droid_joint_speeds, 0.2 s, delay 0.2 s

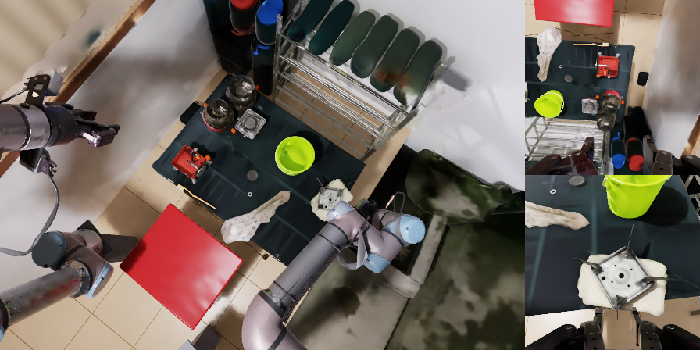R joints -89 -147 -41 -85 115 85, 830 -307 94, -6 41 -91, 99 11 -2, 34. L joints -77 -75 -70 -98 91 -1, 439 270 612, 45 12 -88, -26 97 0, 60. Camera 508 -178 1299, 15 16 -98, 72 -69 0

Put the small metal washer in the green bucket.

[0.04, 0.03, -0.06, 0.04, -0.03, -0.08, 0.62, 0.00, 0.00, 0.00, 0.00, 0.00, 0.00, 0.31]
